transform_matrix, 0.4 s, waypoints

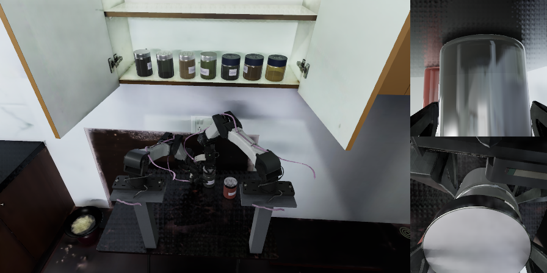R 407 -22 143, -1 -3 -100, 100 9 -1, 77. L 414 -1 61, -3 -82 -57, 100 -4 1, 77. Camera -650 -41 1141, 81 4 -58, 5 -100 0
right matrix: -0.086 0.996 -0.008 0.407 0.996 0.086 -0.032 -0.022 -0.032 -0.011 -0.999 0.143; gripper: 0.077
left matrix: 0.036 0.999 -0.029 0.414 0.572 -0.044 -0.819 -0.001 -0.820 0.013 -0.573 0.061; gripper: 0.077

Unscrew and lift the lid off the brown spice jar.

right matrix: -0.094 0.996 0.006 0.413 0.996 0.095 -0.005 -0.014 -0.005 0.006 -1.000 0.157; gripper: 0.036
left gripper: 0.036
